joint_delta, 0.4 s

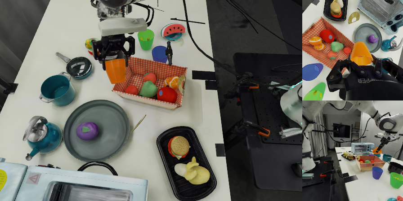R joints -11 40 -3 -82 31 114 33, 702 -63 181, 2 44 -90, 88 42 23, 76. Camera 551 354 739, 3 -46 -89, -100 -6 0

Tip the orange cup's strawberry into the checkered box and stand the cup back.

R442503509459600428587460
